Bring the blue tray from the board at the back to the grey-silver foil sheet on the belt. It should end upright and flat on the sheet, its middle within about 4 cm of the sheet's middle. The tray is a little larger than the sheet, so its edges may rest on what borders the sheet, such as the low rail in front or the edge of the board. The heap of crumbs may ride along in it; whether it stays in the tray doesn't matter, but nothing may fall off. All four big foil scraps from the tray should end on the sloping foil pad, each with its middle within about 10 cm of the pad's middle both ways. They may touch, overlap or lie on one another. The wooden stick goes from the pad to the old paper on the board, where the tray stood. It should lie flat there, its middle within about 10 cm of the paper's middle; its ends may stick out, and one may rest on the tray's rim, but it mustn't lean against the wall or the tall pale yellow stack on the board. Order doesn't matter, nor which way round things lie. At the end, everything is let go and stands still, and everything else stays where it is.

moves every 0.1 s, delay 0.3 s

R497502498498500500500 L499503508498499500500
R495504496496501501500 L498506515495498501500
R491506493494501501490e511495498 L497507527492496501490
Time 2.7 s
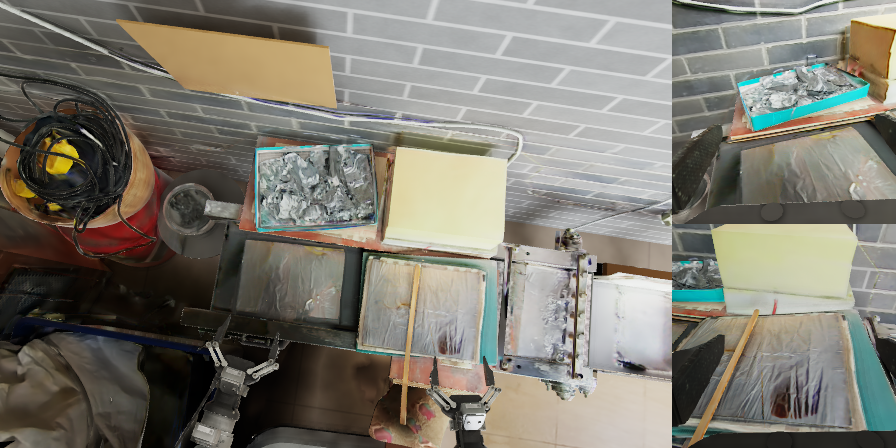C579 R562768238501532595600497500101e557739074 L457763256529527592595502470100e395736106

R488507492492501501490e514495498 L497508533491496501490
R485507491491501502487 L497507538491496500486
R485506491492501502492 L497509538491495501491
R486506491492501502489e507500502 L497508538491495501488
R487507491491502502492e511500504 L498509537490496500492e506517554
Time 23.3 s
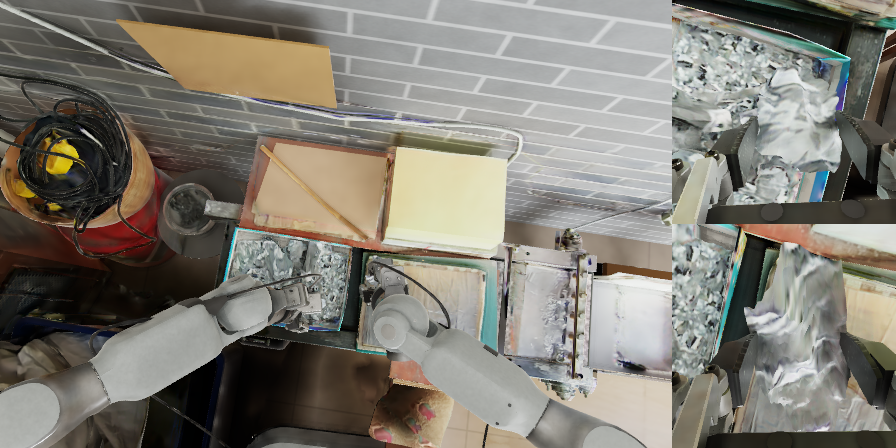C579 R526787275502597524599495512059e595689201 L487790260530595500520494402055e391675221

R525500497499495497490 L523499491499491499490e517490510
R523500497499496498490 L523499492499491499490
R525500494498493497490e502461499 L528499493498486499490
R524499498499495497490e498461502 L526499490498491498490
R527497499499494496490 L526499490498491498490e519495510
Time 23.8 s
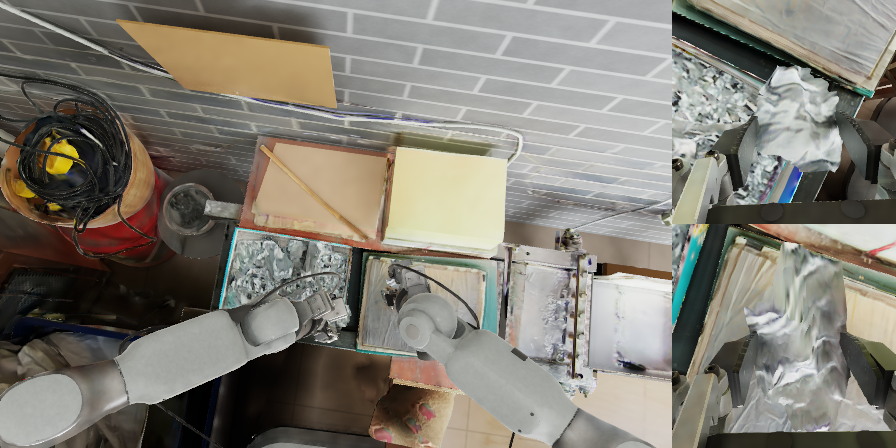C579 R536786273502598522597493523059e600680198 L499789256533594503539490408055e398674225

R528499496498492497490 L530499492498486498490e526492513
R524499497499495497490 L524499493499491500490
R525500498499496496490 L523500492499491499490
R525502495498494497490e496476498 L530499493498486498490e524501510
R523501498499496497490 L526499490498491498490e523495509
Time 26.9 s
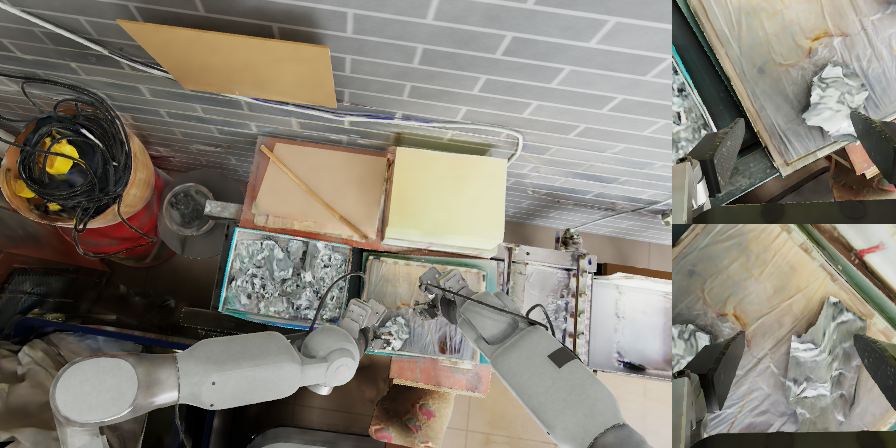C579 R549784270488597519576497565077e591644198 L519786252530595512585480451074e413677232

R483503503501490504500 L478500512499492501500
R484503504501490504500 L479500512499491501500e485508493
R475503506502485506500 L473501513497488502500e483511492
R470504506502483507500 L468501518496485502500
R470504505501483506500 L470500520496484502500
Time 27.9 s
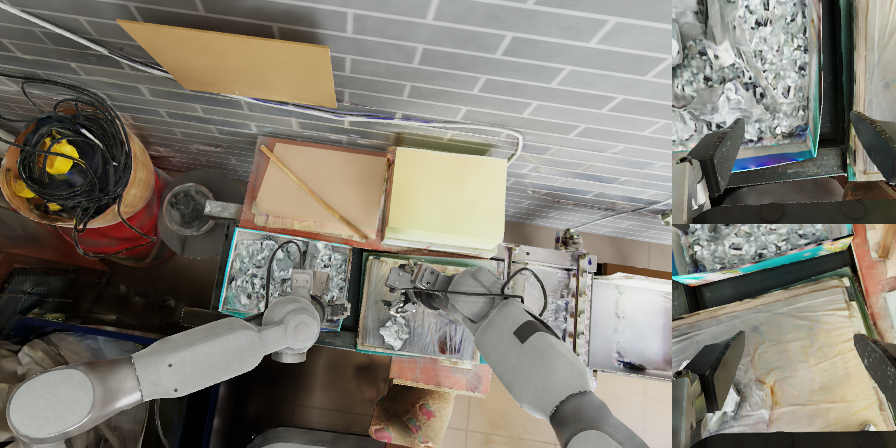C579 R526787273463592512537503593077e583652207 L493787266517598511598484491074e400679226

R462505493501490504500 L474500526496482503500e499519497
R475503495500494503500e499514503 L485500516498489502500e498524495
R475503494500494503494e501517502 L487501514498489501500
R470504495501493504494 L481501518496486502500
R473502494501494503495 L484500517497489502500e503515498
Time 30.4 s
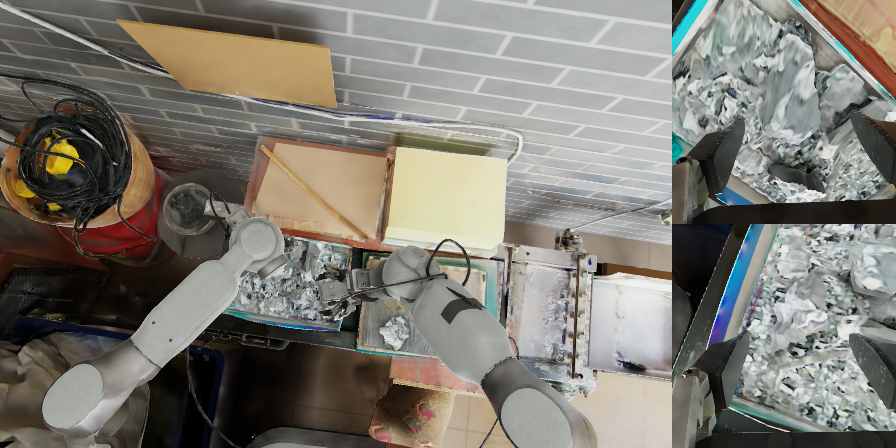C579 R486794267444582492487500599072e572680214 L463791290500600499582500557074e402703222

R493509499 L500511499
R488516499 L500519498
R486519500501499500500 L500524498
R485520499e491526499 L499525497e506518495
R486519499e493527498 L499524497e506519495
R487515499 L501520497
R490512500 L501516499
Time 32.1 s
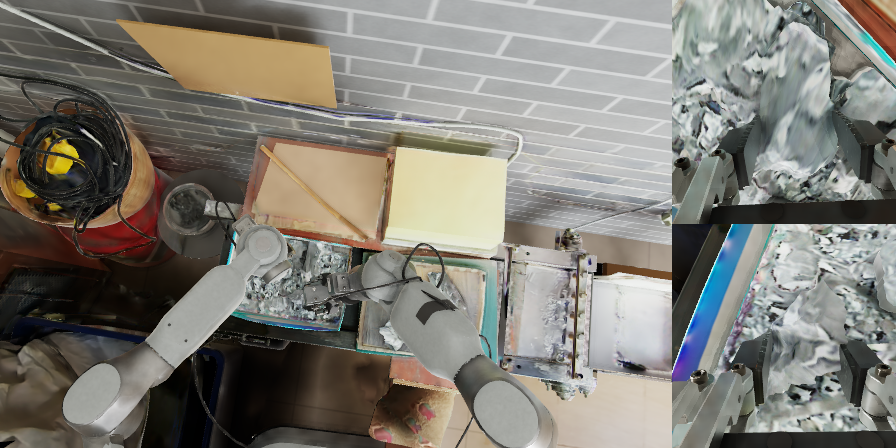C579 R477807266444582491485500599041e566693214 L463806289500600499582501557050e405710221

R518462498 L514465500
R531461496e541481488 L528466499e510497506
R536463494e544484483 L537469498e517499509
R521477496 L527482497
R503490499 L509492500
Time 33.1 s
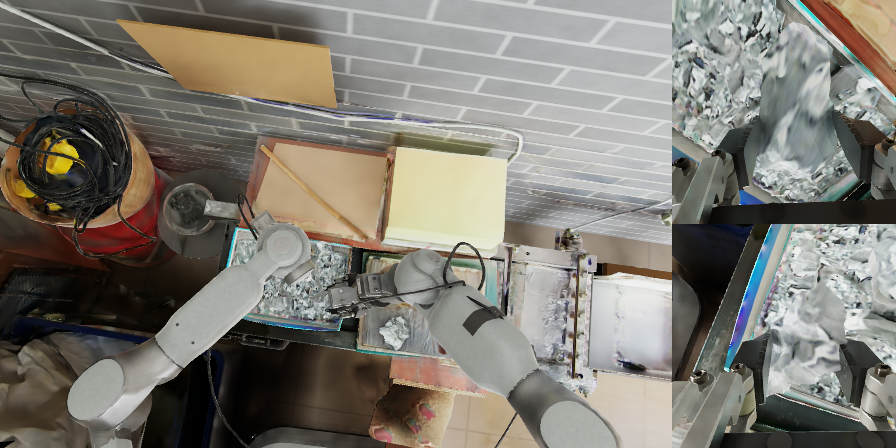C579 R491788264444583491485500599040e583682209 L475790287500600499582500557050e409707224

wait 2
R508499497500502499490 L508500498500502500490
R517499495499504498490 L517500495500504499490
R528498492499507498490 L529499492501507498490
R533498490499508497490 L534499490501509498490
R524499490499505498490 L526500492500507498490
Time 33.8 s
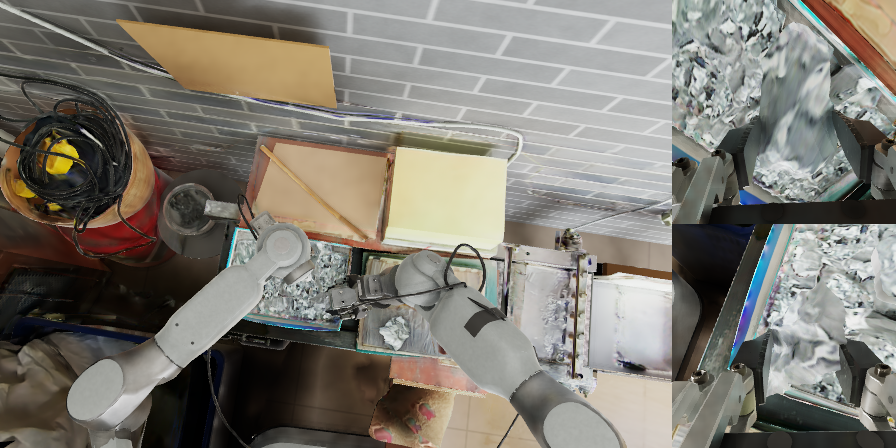C579 R492788263445583492487501599040e585681208 L476790286500600499583500556050e410708224

R522498490499505499490e522498484 L525501492500507498490
R528498489499507498490e527498480 L528501491501508498490
R524499493500506498490 L526500492501507499490
R521497491500505498490 L526500491501508498490
R528497489499506498490 L529501491501509498490
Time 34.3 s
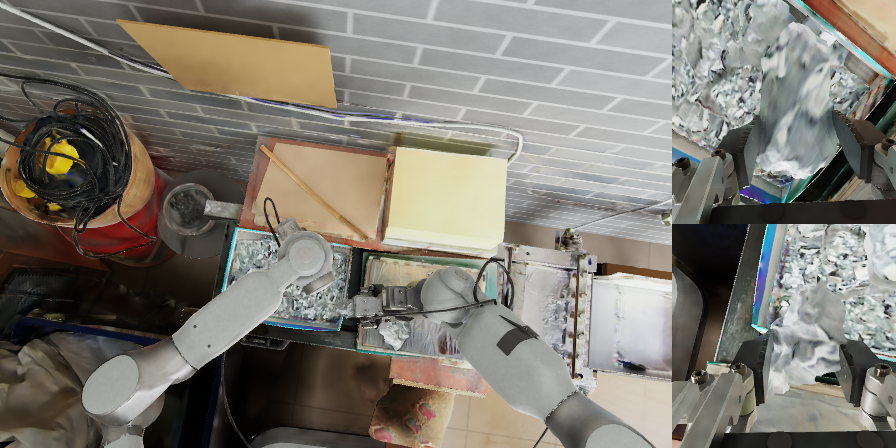C579 R506787259447585497498503600040e596678201 L489789282504600499589497546050e415709225

R526499492499505498490 L525500492500507498490
R524499492499505498490 L526500491500507499490
R528498490499507498490 L529500492501508498490
R526499493500506498490e518501479 L526500492501507498490
R523499491499506498490e517502479 L524500493500506499490
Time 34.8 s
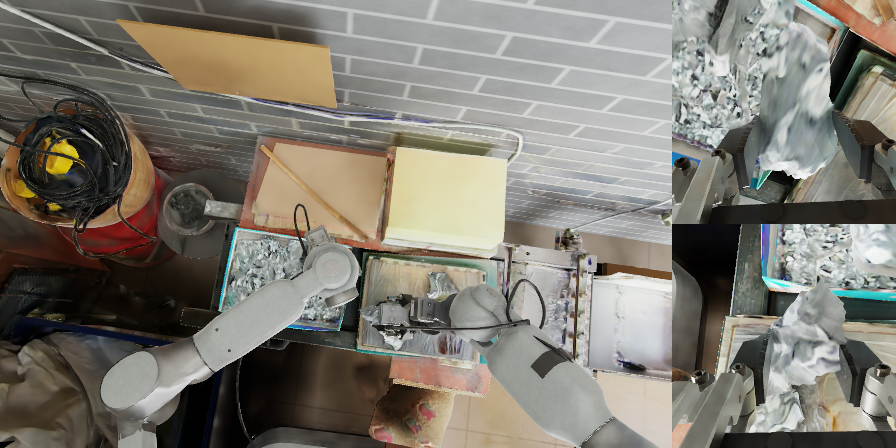C579 R519786255450587501508504600040e607676192 L501789278507600499593494535050e421709226

R526497489499507498490 L529501492500508499490e517496505
R523499492499506499490 L526500492501507498490e514495505
R523499492500505498490 L523500493501507498490
R529499489499506497490 L527500492501508498490
R526499492499506498490 L525500492501506499490
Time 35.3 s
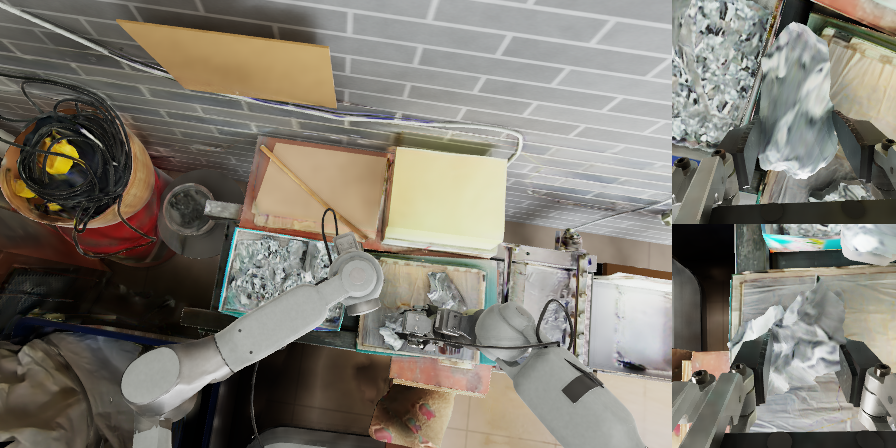C579 R532785251454589505520505598040e615675182 L515789274510600499597491523050e429709228

R524501493500505499490 L525502493500505499490
R528503491500505498490 L527505494500505499490
R533509492499504498490 L531510494501504499490
R528513494 L527514495
R519516497e504510492 L515517497
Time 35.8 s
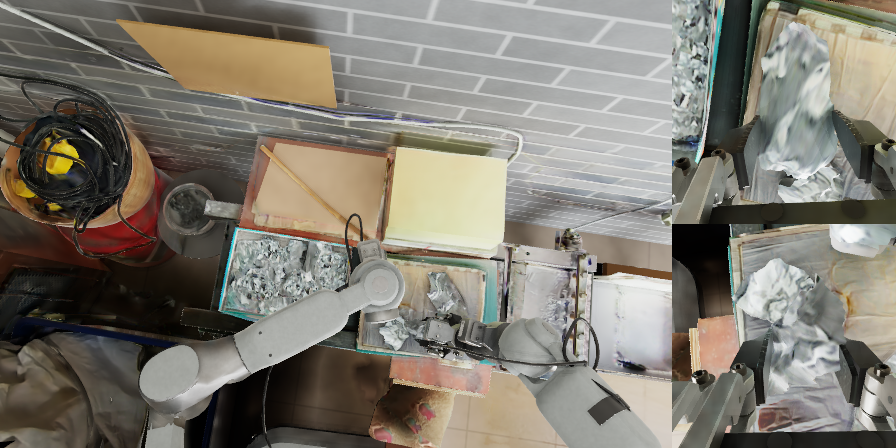C579 R545785247457590508529505596040e620674173 L527789270512599498598488514050e435709229

R512517497e502512496 L507516498
R502509499500501501521 L501511500499500500520
R501503501500501500521 L501505499499501500520
R501501502500500500517 L502501499500501500517
R501500501500500500505 L502500498500501500506
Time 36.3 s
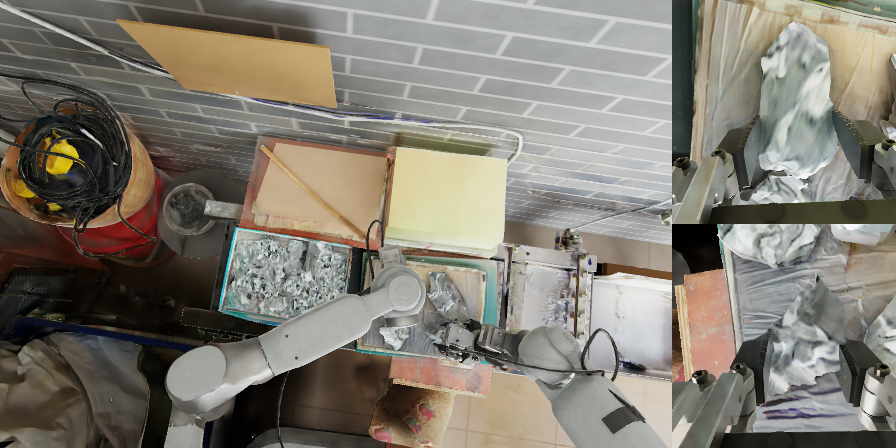C579 R554791244459591508531505595041e623676168 L535795269513599499599487511051e444711228

L502500499
L502501499
hold
hold
R500490500 L500489500
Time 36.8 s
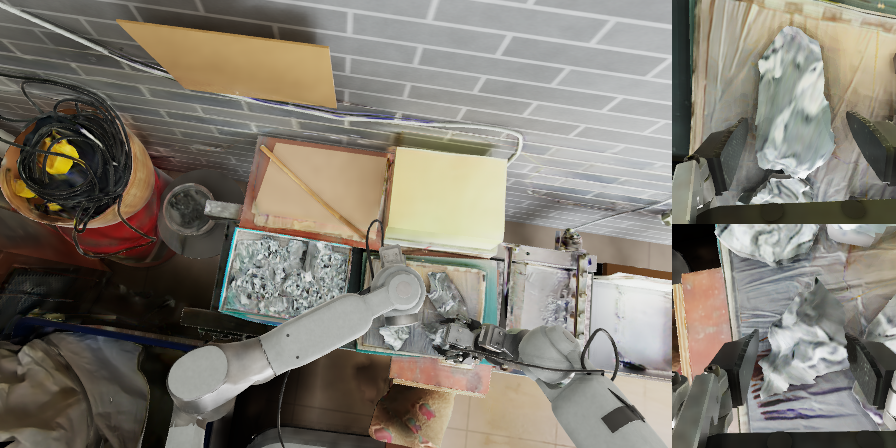C579 R555791245459591509531505595059e623676168 L536795268513599498599488511069e444711228

R500479500 L500479500
R503465499501500502508 L496464501503499500506
R507457497502500504508 L490457500505499500506
R515456493504501508522 L483455497508499500517
R519458490504500511518 L478457496511499501514
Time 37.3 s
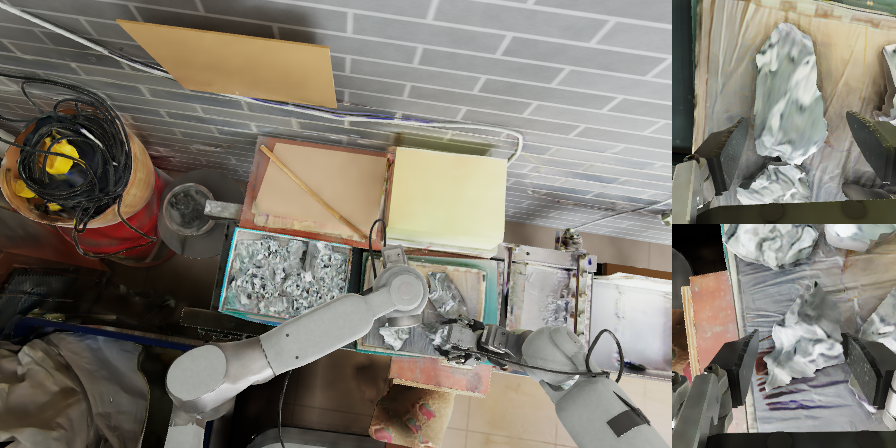C579 R555786244458591508531506595060e624675165 L535790268512599498599488510070e443709229

R524460487504501511529 L475459494512499501522
R524459490504501511521e509506457 L476458492512500501516e467470505
R514475495503501507513e505506474 L485474495508500500510e479475505
R505493501 L495489499504501500500
R499500500 L498501499
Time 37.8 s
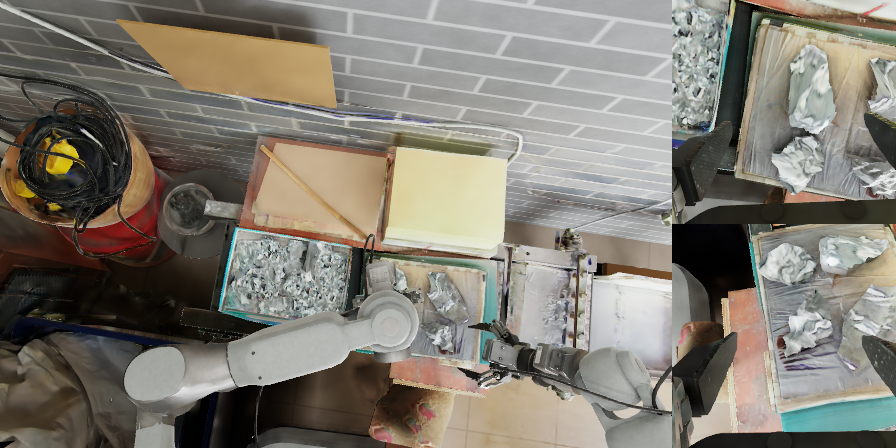C579 R563765239445582513531505595092e629672148 L525770266510598514599488512093e431703231

hold
hold
hold
hold
hold
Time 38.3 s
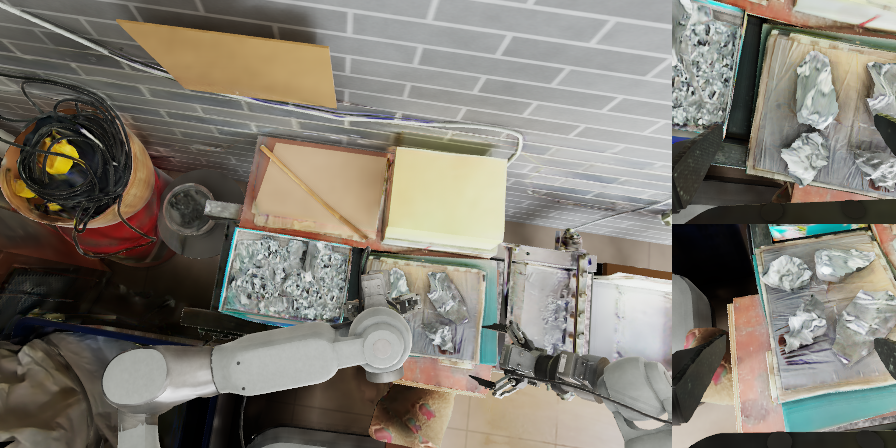C579 R566761238442580515531505595100e630673143 L523765266511598519599487511099e426697232

hold
hold
hold
hold
hold
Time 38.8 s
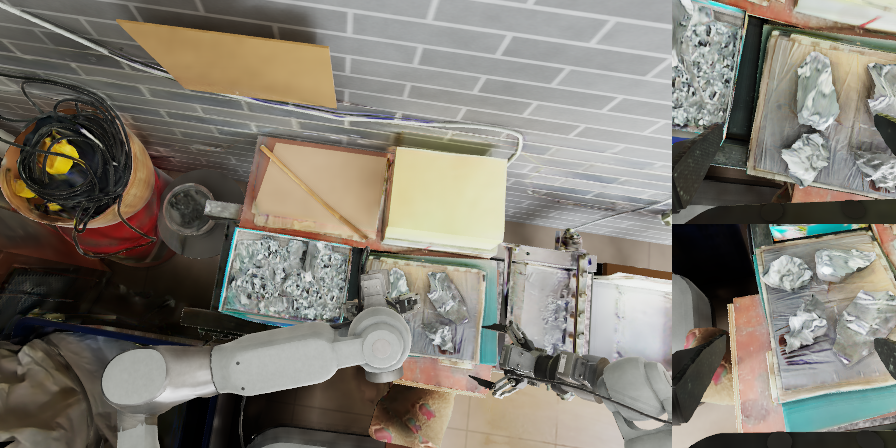C579 R566761238442580515531505595100e630673143 L523765266510598519599487511099e426697232

hold
hold
hold
hold
hold
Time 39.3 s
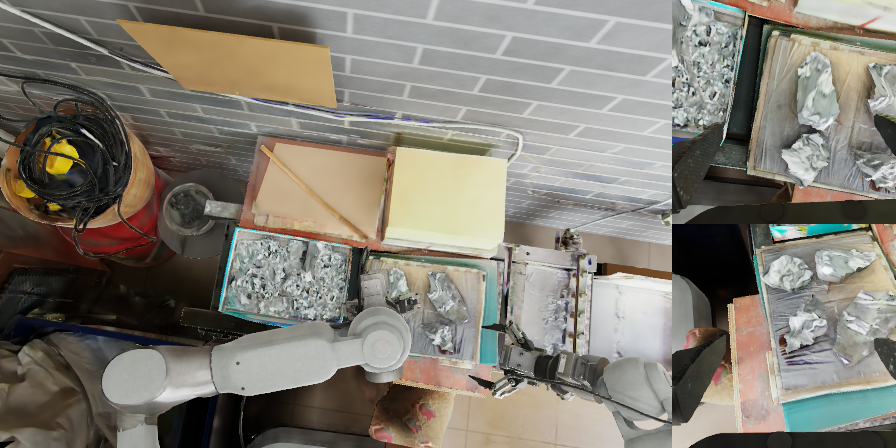C579 R566761238442580515531505595100e630673143 L523765266510598520599487511099e426697232

done
